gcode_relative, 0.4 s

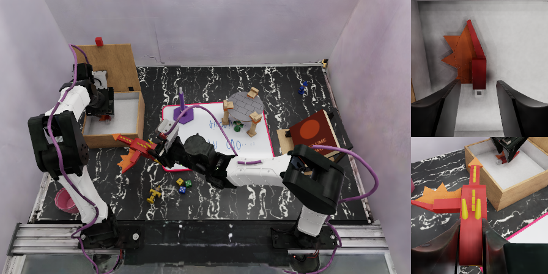R 229 168 188, 44 89 -13, 90 -44 2, 20. L 438 383 78, 47 3 -88, 6 -100 1, 46. Camera -168 12 930, 51 -1 -86, 0 -100 1

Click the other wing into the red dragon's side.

T1 G91 G1 X0.0 Y0.0 Z0.0 A0.0 B0.0 C0.0 S0.0
T2 G91 G1 X0.7 Y0.3 Z-1.9 A0.0 B0.0 C0.0 S47.3
